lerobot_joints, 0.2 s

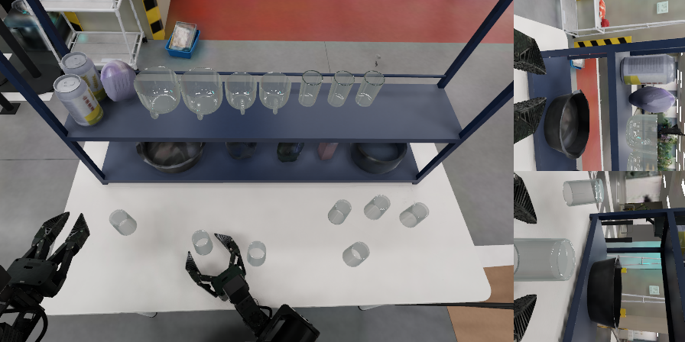R joints 1 -7 48 -76 -1 -18 -13, 392 133 35, 81 57 -13, 58 -82 0, 79. L joints 37 16 34 -133 28 22 -21, 401 390 205, 96 -13 -26, -14 -99 0, 28. Camera 148 16 849, 49 -5 -87, -3 -100 3
{"right_j1.pos": 1.0, "right_j2.pos": -7.1, "right_j3.pos": 47.9, "right_j4.pos": -75.7, "right_j5.pos": -1.3, "right_j6.pos": -17.7, "right_j7.pos": -12.5, "right_grip.pos": 83, "left_j1.pos": 37.3, "left_j2.pos": 15.9, "left_j3.pos": 33.8, "left_j4.pos": -133.4, "left_j5.pos": 27.9, "left_j6.pos": 22.2, "left_j7.pos": -20.7, "left_grip.pos": 30}

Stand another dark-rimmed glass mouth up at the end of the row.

{"right_j1.pos": 0.3, "right_j2.pos": -7.7, "right_j3.pos": 48.8, "right_j4.pos": -75.6, "right_j5.pos": -1.9, "right_j6.pos": -17.8, "right_j7.pos": -13.1, "right_grip.pos": 83, "left_j1.pos": 37.3, "left_j2.pos": 15.9, "left_j3.pos": 33.8, "left_j4.pos": -133.4, "left_j5.pos": 27.9, "left_j6.pos": 22.2, "left_j7.pos": -20.7, "left_grip.pos": 31}
